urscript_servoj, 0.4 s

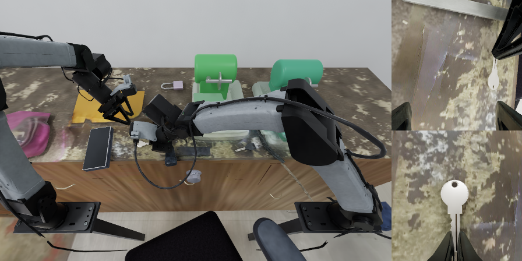R joints 66 138 107 -20 -5 -30, 234 162 25, 18 60 -78, 97 4 25, 7. L joints -10 113 82 -67 36 65, 314 247 73, -21 -56 -80, -91 -19 37, 70. Camera -80 6 535, 58 0 -81, 0 -100 0
servoj([1.1542, 2.4091, 1.8621, -0.3451, -0.0837, -0.5177]) # right
rq_move(238) # right
servoj([-0.1684, 1.9725, 1.4264, -1.1653, 0.6325, 1.1354]) # left
rq_move(74) # left

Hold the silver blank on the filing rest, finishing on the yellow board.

servoj([1.1659, 2.2754, 1.7037, -0.1769, -0.0368, -0.6364]) # right
rq_move(255) # right
servoj([-0.1541, 2.0198, 1.4799, -1.2803, 0.7093, 1.0771]) # left
rq_move(48) # left
